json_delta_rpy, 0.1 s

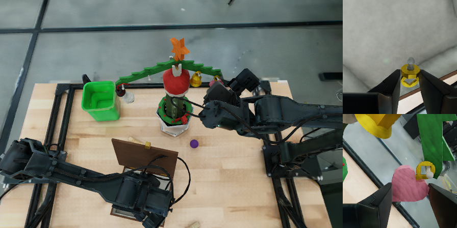R 179 -170 303, 87 16 -46, 45 -64 62, 37. L -157 89 116, -21 2 -98, -67 -73 13, 18. Camera -149 -7 843, 40 -2 -91, -3 -100 1

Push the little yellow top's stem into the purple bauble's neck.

{"right": {"position": {"x": -0.7, "y": 0.7, "z": -1.4}, "grip": 0.38}, "left": {"grip": 0.14}}
